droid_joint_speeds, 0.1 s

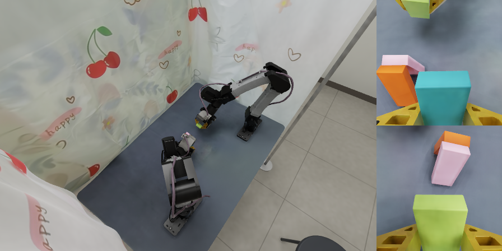R joints 31 75 36 -19 -26 -59, 217 -93 73, 17 63 -76, 97 3 25, 30. L joints -35 79 20 17 41 39, 182 51 62, 9 -86 -51, -99 -2 -13, 29. Camera -150 456 919, 39 -47 -79, -77 -64 0

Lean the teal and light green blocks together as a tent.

[0.28, 0.46, -0.64, 1.72, -0.43, 0.87, 0.75, -0.15, 0.29, -0.02, 0.44, -0.09, -0.20, 0.76]
